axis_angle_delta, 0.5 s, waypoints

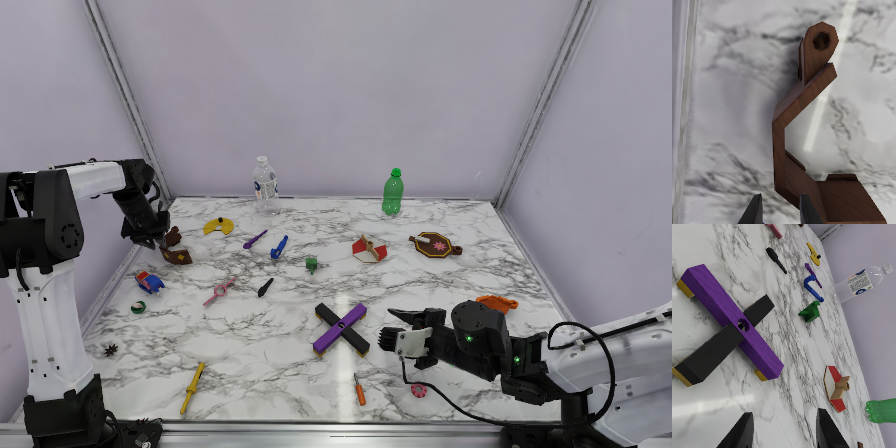R 191 -119 102, 62 69 -37, 64 -16 75, 33. L 447 467 66, 17 5 -98, 25 -97 0, 24. Camera -174 1 659, 77 -1 -64, 0 -100 1

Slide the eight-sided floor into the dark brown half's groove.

right position: 0.0 0.0 0.0; gripper: 3.3
left position: 1.6 0.5 1.6; rotation: 0.21 -0.98 0.03 4.6; gripper: 2.3
